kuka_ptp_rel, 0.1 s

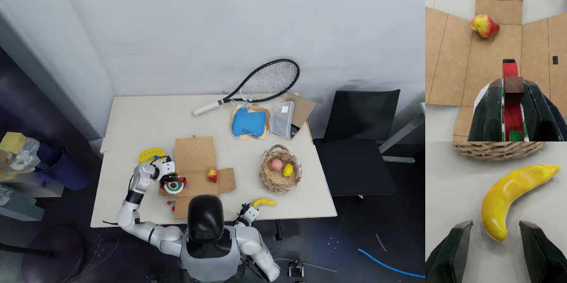R joints 20 -26 36 -31 28 -18 -71, 173 -214 20, 72 -57 -40, -67 -73 -15, 39. L joints -71 81 -36 -1 -40 35 -80, 282 136 183, 8 -69 -72, -99 -12 0, 14. Camera -118 -13 1174, 50 -2 -86, -5 -100 -1

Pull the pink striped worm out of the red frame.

R: PTP_REL {A1 0.59, A2 -1.05, A3 0.31, A4 -2.92, A5 -0.27, A6 1.44, A7 -0.58}
R: GRIP(40.2)
L: GRIP(0.0)
